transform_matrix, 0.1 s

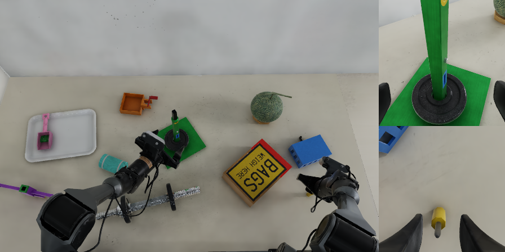R 217 -443 57, 14 -9 -99, -52 -86 0, 36. L 382 55 120, 73 -49 -48, -56 -83 -1, 103. Camera -2 -7 1046, 43 -1 -90, -2 -100 0
right matrix: 0.843 -0.518 0.145 0.217 -0.510 -0.855 -0.090 -0.443 0.171 0.002 -0.985 0.057; gripper: 0.036
left matrix: 0.389 -0.562 0.730 0.382 -0.275 -0.827 -0.490 0.055 0.879 -0.010 -0.476 0.120; gripper: 0.103

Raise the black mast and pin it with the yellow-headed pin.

right matrix: 0.850 -0.506 0.145 0.217 -0.498 -0.863 -0.089 -0.440 0.170 0.003 -0.985 0.054
left matrix: 0.324 -0.629 0.707 0.363 -0.304 -0.777 -0.552 0.055 0.896 -0.036 -0.443 0.143; gripper: 0.100
